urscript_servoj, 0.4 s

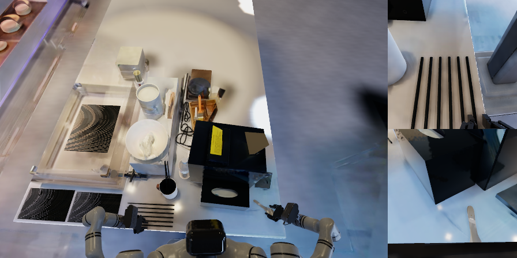R joints -14 94 -68 -64 -100 -80 77, 201 -389 19, 37 44 -82, 77 -64 0, 43. L joints 6 -92 84 76 108 92 -70, 155 301 22, -4 -49 -87, -100 9 0, 18. Camera 55 35 1245, 49 -1 -87, -4 -100 0
servoj([-0.2439, 1.6463, -1.1875, -1.1198, -1.7506, -1.4040, 1.3359]) # right
rq_move(88) # right
servoj([0.0989, -1.6095, 1.4712, 1.3329, 1.8836, 1.6124, -1.2135]) # left
rq_move(183) # left

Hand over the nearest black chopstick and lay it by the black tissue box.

rq_move(85) # right
servoj([0.0910, -1.6213, 1.4793, 1.2965, 1.8944, 1.5916, -1.1896]) # left
rq_move(184) # left
